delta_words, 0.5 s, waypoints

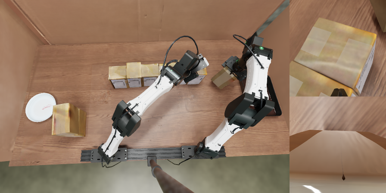R 469 741 393, 14 97 18, 65 5 -76, 79. L 242 690 384, 61 64 47, 45 21 -87, 0. Camera 908, -1 95 32, 100 1 0

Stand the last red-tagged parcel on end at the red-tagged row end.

R left 7 down 12 away 29 tipnear 1 cw 27 tipright 1 close 11 L right 16 down 13 away 12 tipaway 4 ccw 2 tipleft 3
